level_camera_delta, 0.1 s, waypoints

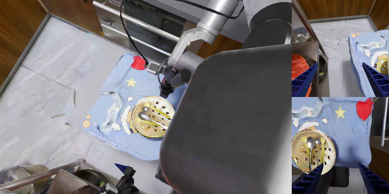R 83 897 218, -23 97 1, 44 9 90, 79. L -147 888 -154, -66 60 45, 55 -1 83, 103. Camera 1093, 0 98 18, 100 0 0

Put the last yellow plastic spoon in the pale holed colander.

done
